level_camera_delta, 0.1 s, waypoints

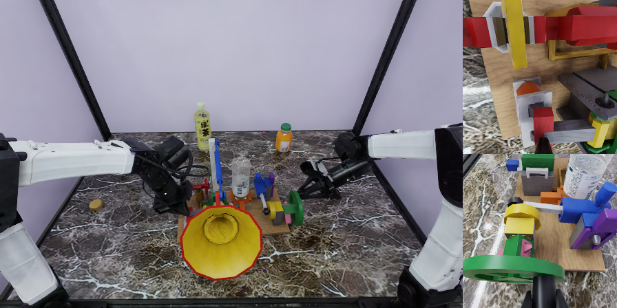R 207 556 463, -80 59 -9, -11 0 99, 18. L -136 574 412, 33 94 2, 94 -33 10, 0. Camera 653, -1 65 76, 100 1 0

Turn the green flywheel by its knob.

R499524510498501502486 L501506502501501500500
